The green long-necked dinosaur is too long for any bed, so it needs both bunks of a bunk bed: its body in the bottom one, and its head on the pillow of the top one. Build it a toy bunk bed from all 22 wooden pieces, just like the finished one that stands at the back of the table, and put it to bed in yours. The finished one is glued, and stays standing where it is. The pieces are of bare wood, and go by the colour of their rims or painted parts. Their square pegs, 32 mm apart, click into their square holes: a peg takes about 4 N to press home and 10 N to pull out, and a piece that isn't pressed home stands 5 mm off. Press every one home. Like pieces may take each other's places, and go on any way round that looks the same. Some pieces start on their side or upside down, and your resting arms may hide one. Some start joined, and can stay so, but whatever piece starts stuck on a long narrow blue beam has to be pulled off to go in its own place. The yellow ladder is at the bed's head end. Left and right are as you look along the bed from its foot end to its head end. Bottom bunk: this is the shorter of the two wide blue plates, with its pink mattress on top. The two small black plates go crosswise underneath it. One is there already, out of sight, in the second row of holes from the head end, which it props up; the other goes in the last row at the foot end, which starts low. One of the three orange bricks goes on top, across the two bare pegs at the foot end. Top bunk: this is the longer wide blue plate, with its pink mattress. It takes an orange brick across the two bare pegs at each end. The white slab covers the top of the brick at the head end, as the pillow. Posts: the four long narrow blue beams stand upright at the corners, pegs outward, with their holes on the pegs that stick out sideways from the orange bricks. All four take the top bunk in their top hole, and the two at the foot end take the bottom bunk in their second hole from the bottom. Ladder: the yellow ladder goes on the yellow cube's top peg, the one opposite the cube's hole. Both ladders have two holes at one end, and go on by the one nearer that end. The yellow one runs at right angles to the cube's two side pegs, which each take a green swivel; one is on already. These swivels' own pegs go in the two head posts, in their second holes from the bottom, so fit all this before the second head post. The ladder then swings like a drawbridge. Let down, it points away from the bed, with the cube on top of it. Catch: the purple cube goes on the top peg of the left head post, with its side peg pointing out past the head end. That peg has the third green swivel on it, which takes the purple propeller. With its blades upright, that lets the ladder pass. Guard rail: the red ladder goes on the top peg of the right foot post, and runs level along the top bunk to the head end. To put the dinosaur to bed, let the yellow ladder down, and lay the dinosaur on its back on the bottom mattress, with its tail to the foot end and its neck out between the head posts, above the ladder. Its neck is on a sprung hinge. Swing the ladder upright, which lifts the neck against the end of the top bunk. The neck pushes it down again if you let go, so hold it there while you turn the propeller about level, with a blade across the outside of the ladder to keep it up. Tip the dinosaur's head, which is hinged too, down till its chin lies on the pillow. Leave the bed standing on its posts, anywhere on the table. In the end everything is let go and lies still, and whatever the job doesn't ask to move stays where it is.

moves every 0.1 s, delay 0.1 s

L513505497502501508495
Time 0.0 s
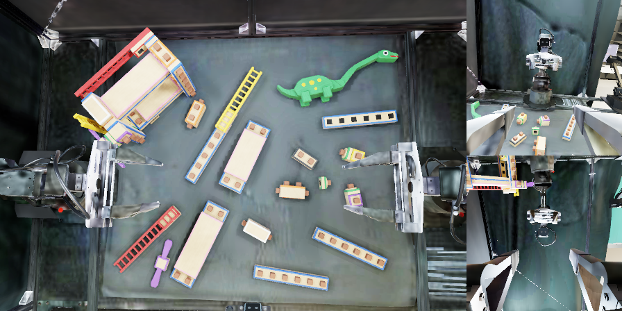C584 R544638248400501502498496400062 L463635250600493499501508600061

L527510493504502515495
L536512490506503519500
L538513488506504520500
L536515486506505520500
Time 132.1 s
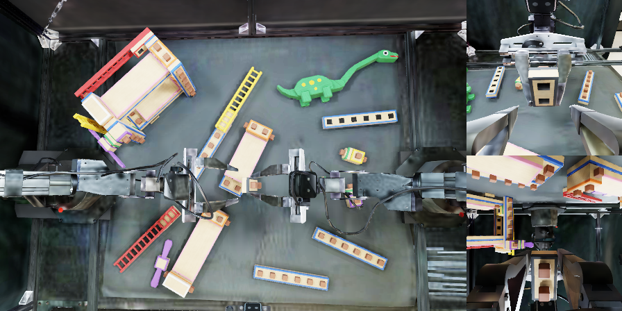C584 R503672249405530502498500400031 L496668250597523498502498600055

L510496500
L510495498
L511495498
L512495499
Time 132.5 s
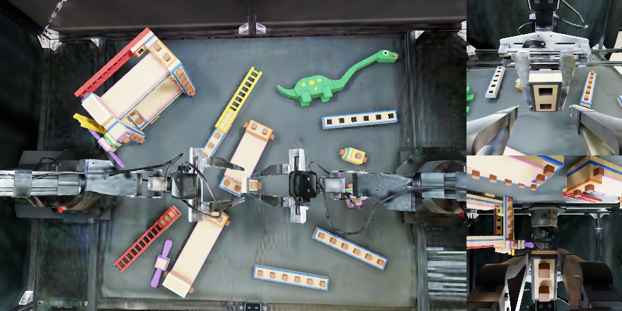C584 R503672249405530502498500400031 L499669250597523499501498600055

L512495498
L508495498
L505493498
L504493498
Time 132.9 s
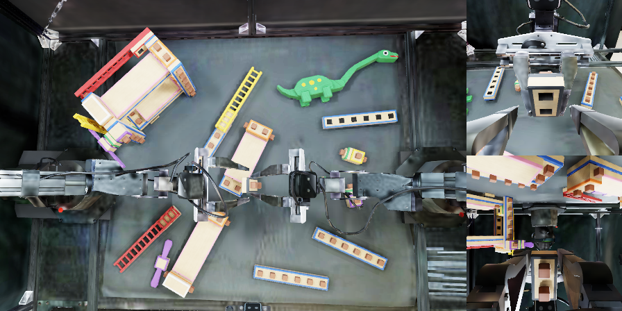C584 R503672249405530502498500400031 L501670250597523499501498600055

L504493498
L503493499
L503493499
L503494499500500498460
L502496499500500499460
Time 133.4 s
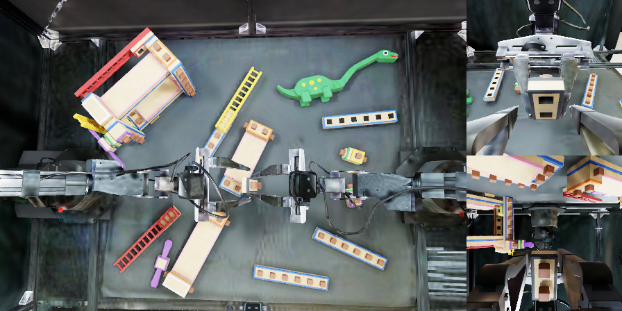C584 R503672249405530502498500400031 L502669250598522499501498600042

L501498498500500499460
L500499500500500500470
L500499500500500500470
L500499500500500500470
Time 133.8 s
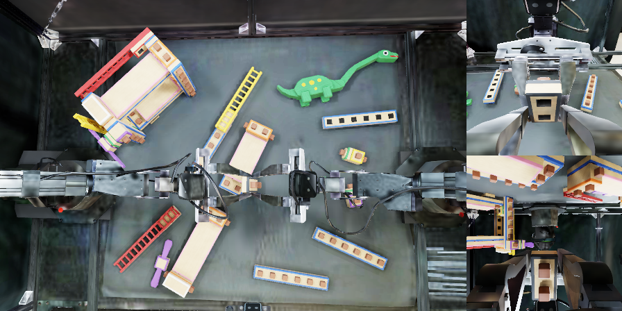C584 R503672249405530502498500400031 L502668250598522499501498600031

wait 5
R500500499501500500524
R500500500500500500524
R500500499500500500520
hold
R500500502
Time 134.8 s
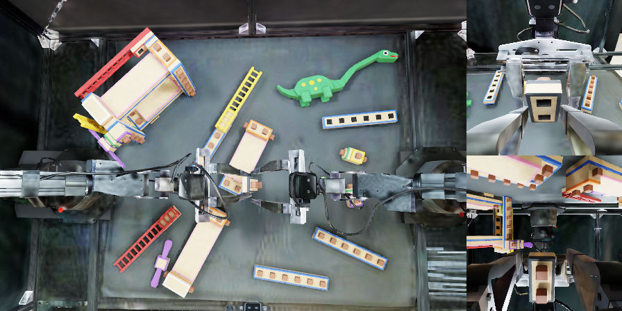C584 R503672249405530501499500400053 L502668250598522499501498600031

R500500502
hold
R510497501
R517495501
R522494501
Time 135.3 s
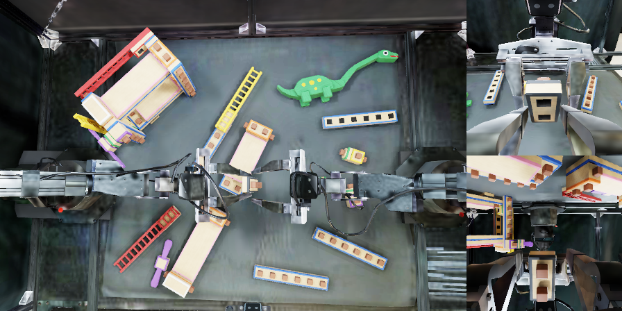C584 R505670249404529502498500400053 L502668250598522499501498600031

R516498501
R514500502
R514501502
R515500502
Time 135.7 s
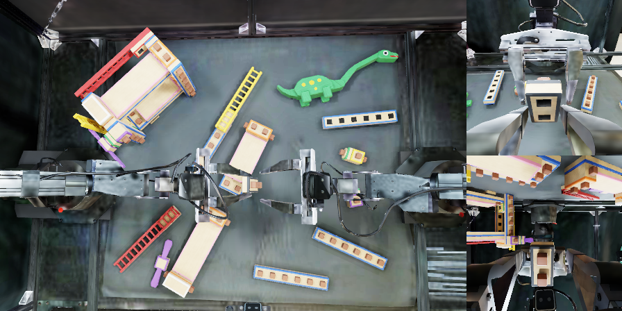C584 R509669249404529501499500400053 L502668250598522499501498600031

R513500503
R512501502
R512501502
R512501503
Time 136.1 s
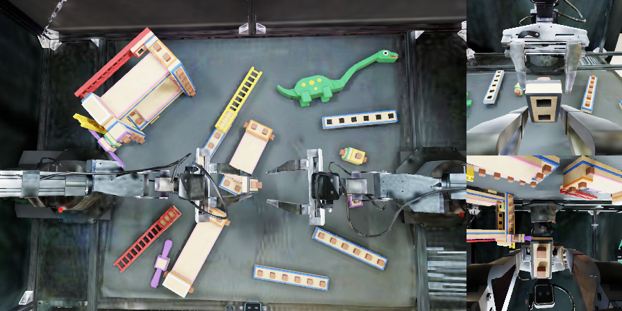C584 R513667249404529501499500400053 L502668250598522499501498600031

R510503502
R507504503
R504505503
R503504503
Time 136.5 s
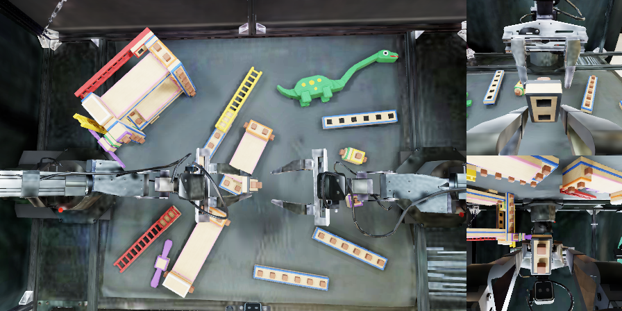C584 R514667248404529501499500400053 L502668250598522499501498600031

R503505503
R503505503
R503504502
R502502502
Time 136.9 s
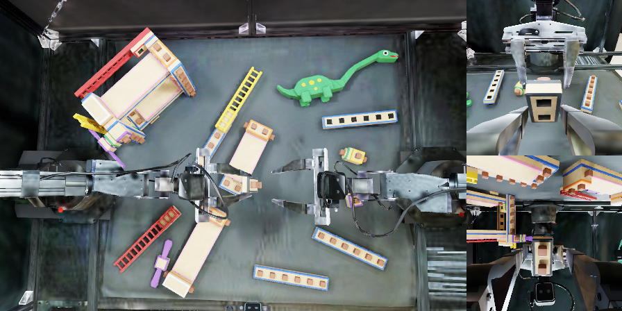C584 R515668249405530502498500400053 L502668250598522499501498600031

hold
hold
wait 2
L492487500500500501490
L483475500500500503490
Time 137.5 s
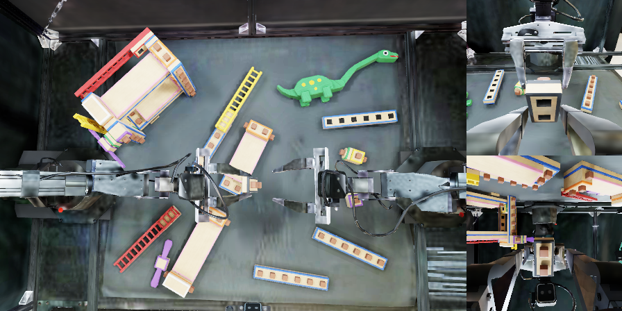C584 R515668249405530502498500400053 L501667250598522499501498600031

L483475500500500503490
R495506507499502495500 L480477500500500504490
R490511515498505490500 L476477500500500505490
R485511520498506488500 L473475500500500505490
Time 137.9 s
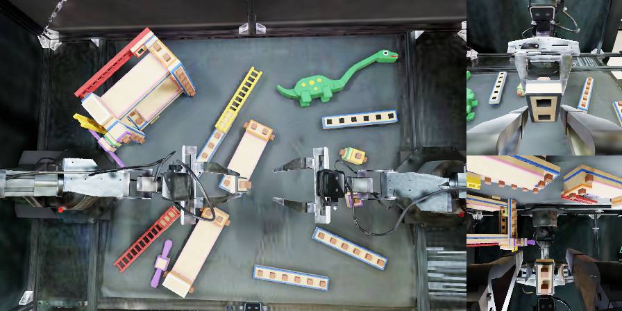C584 R515669250406534503497499400053 L495658250597525499501498600031

R485511522497507488500 L470477500500500505490
R485511523497507487500 L467479500501500505490
R486511522497506487500 L468482499501500506490
R488510522496506487500 L466485500500500506490
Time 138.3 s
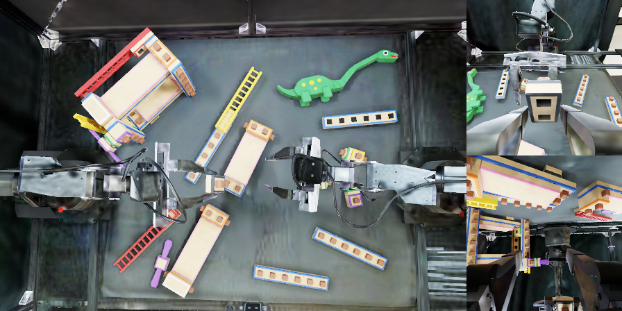C584 R510675258414551509488497401053 L482648250595530499502498600031

R490510522496506487500 L465487500500500506490
R491509521496506488500 L465488500500500506490
R493507521496505488500 L464492499500500506490
R494507521495506488500 L463494499500500506490
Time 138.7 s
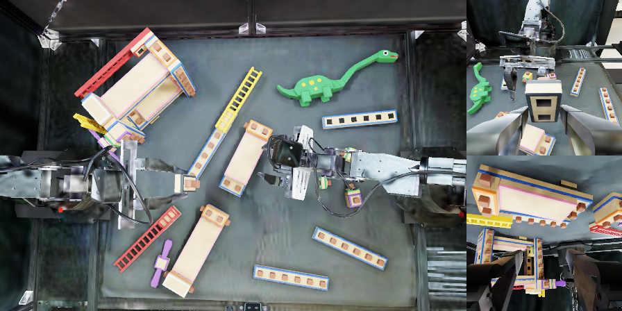C584 R508679264423563512481496402053 L471643250594534500501498600031

R495506520495506488500 L464495499500501506490
R497507522494506486500 L478500499500501505490
R498507525493507484500 L492503499500501504490
R501506527491508482500 L500503500
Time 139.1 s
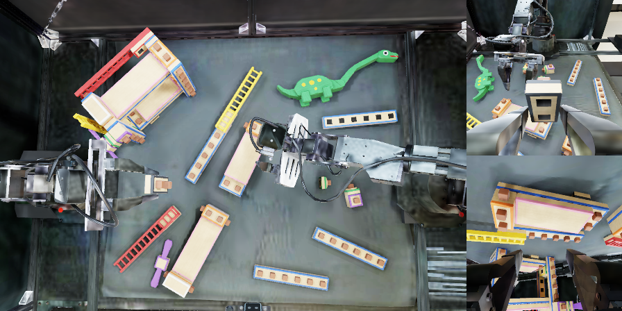C584 R508683271437577513473494404053 L460640250593537499502498600031

R504505526491508482500 L502503500
R506502524490507483500 L503503501
R507500520491506485500 L503503501
R505498515493504489500 L503502501
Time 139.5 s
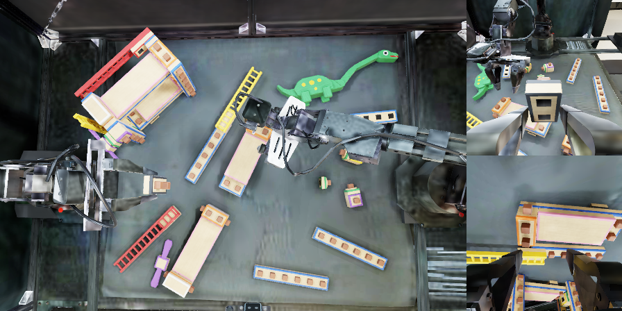C584 R511687281460591508461491408053 L459641249592538498502498600031

R501500510495503493500 L502501501
R498502507497502495500 L502499500
R497503505498501497500 L501498500
R497503506498501497500
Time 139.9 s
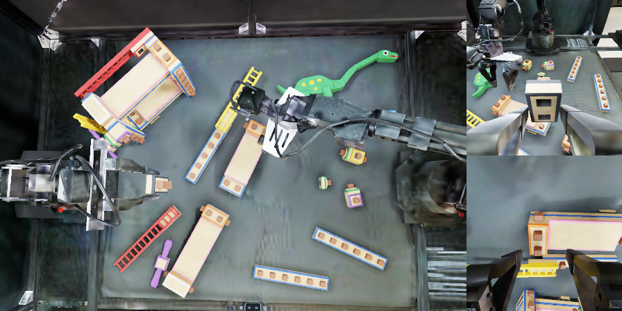C584 R512689283468595504458490410053 L460641250592540499502498600031

R497502506498501498500
R497502506498501498500
R497500505498501499500
R496498504
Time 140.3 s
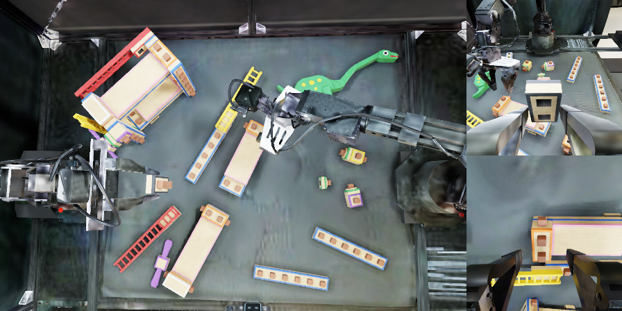C584 R512692284473596502456489411053 L460641250592539499502498600031

R496496503
R495494502
R496494501
R496494501
R496494501
R497495501
